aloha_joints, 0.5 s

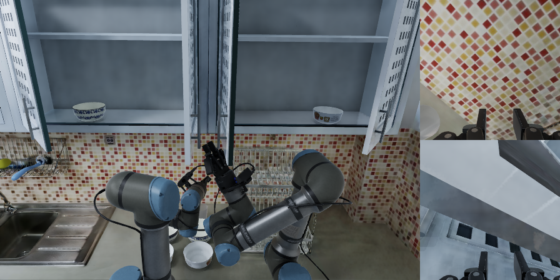R joints 7 -79 -132 92 70 -33, 187 8 652, 28 47 84, 85 -52 0, 31. L joints -110 -91 -137 30 101 -54, 488 34 326, 95 -15 -26, 10 -66 74, 32. Camera -774 10 1057, 93 -1 -37, -1 -100 0
[-1.925, -1.580, -2.382, 0.522, 1.758, -0.945, 0.36, 0.120, -1.379, -2.302, 1.604, 1.229, -0.571, 0.35]

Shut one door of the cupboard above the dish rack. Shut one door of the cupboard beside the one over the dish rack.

[-1.926, -1.582, -2.407, 1.002, 1.611, -0.813, 0.35, 0.120, -1.379, -2.302, 1.604, 1.229, -0.571, 0.36]
